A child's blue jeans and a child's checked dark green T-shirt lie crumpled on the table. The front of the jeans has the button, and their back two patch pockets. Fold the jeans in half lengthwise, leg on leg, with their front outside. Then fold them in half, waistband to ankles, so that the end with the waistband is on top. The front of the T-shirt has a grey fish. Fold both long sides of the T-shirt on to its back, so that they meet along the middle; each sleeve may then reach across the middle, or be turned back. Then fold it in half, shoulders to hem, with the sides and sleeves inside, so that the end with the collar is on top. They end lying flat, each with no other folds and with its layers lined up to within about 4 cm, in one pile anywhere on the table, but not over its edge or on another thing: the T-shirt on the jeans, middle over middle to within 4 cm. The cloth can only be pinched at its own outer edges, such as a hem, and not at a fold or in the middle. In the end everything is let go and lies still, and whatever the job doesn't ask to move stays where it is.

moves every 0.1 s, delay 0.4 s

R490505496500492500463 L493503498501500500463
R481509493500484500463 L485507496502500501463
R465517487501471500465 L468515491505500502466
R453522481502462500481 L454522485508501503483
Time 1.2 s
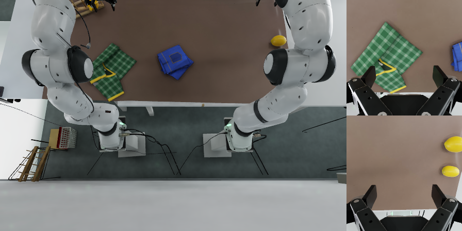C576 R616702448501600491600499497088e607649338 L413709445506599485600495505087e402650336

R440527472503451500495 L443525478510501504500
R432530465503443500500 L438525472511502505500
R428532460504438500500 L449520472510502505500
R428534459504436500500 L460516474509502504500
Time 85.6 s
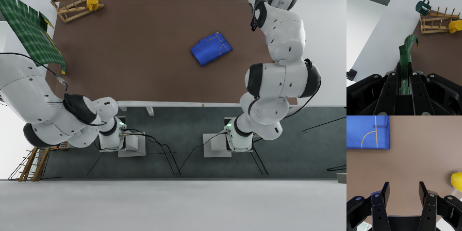C576 R617730440500600500585500553051e590648324 L334647407469584545590510543012e411652289

L556536522501499497490
L557538522501499497490
L559542523501499497490
L561544524501499498490
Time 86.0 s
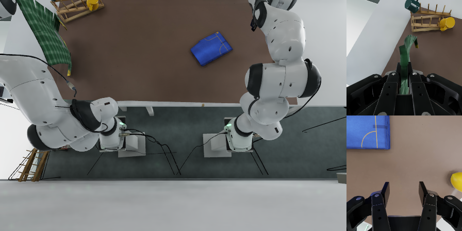C576 R617730440500600500585500553051e590648324 L349655413470584546590509542012e414654285

L563548525501499498490
L565550526
L567554526501498498490
L567556527501498498490
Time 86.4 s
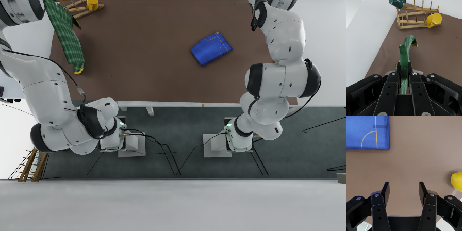C576 R617730440500600500585500553051e590648324 L366665421473584547591507540012e416656283

L569560529500499498490
L569563531
L571567534498499498490
L571570537497499498490
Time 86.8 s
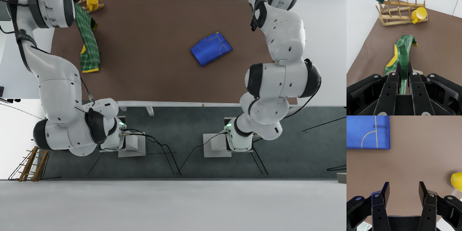C576 R617730440500600500585500553051e590648324 L388680429474584549592505539012e419657282

L571573539495499499490
L568575541493499500490
L564575543491499502490
L562575545490499504490
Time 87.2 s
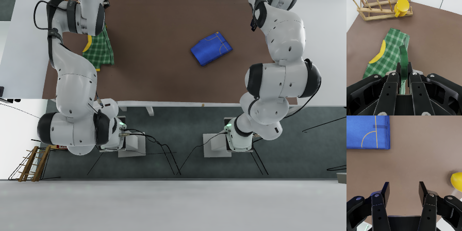C576 R617730440500600500585500553051e590648324 L411697436475583550592505538012e421656285

L562574547486501505490
L558570545484502505490
L544551540485501501490
L539541538483501500490
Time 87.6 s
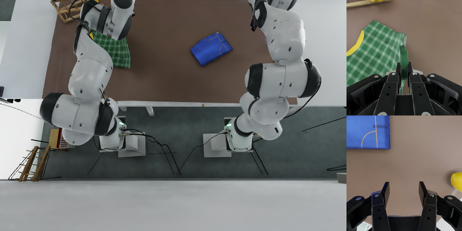C576 R617730440500600500585500553051e590648324 L434720443473585546593509536012e423653298

L526532536485500499490
L534547538480501504490
L542559537475503509490
L547568537472504514490
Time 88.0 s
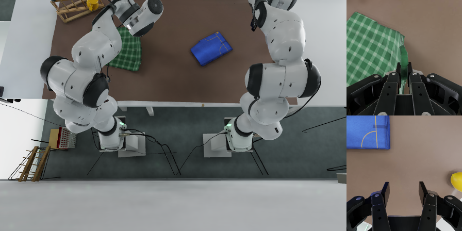C576 R617730440500600500585500553051e590648324 L452740450465585538592525529012e417650326

L543567536471503516490
L534561535472502516490
L519545533477500514490
L507531531482499511490
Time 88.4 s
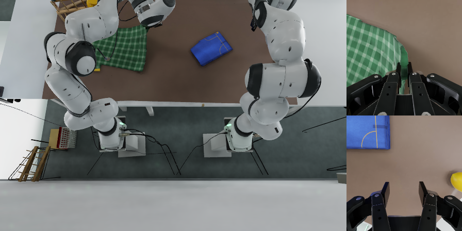C576 R617730440500600500585500553051e590648324 L463750456460588526591537517012e408660356

L495516526488497506490
L486506521493495503490
L480500518496494501490
L477498516498495502490
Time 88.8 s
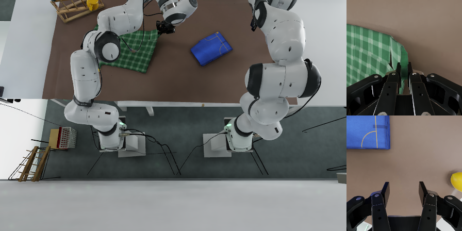C576 R617730440500600500585500553051e590648324 L478768460446584510584554499012e424683379

L477500514498495502490
L477502512498495502490
L481504511498496501490
L487505509499497500490
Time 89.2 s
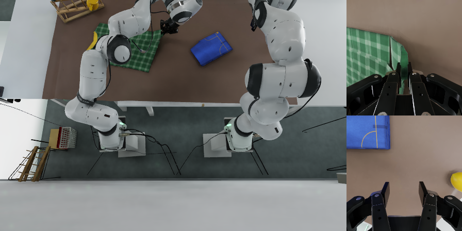C576 R617730440500600500585500553051e590648324 L482770463444583505583556494012e432693382

L493504505
L498501501
L502498498
L503496498
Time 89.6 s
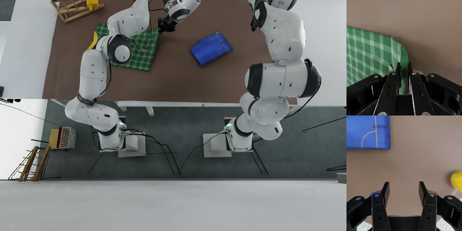C576 R617730440500600500585500553051e590648324 L477770465442582503582558496012e432694383

L502497498
L500498499
hold
L498499500
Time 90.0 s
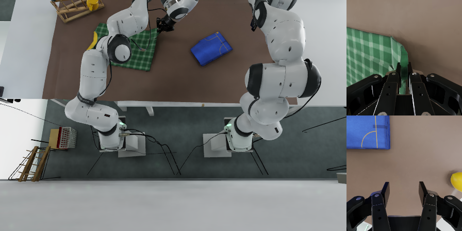C576 R617730440500600500585500553051e590648324 L476771466443582501582557497012e431696384

L498499500
L498499500
hold
hold
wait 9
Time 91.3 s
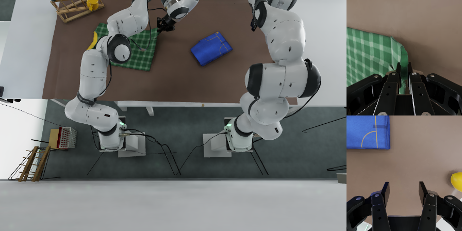C576 R617730440500600500585500553051e590648324 L476770466443582502582557497012e431696383

hold
hold
hold
L502499500500500500539
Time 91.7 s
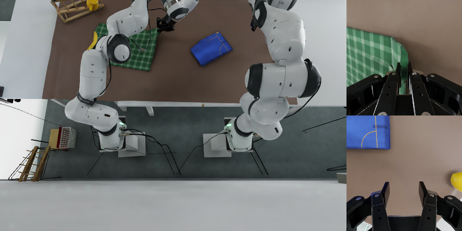C576 R617730440500600500585500553051e590648324 L476770466443582502582557497012e431695383

L502499500500500500539
L503496500500500499539
L504493500500500498526
L508480500499499491513
L511469499499499485500
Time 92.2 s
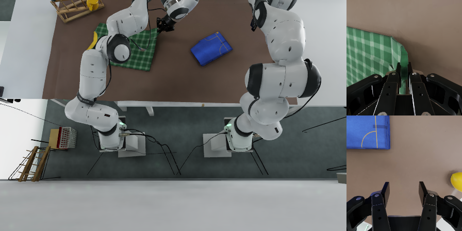C576 R617730440500600500585500553051e590648324 L476770466443582502582558497018e431695383

L489468502500485478500
L464471506501472475500
L436484510502458476500
L421496512503451478500
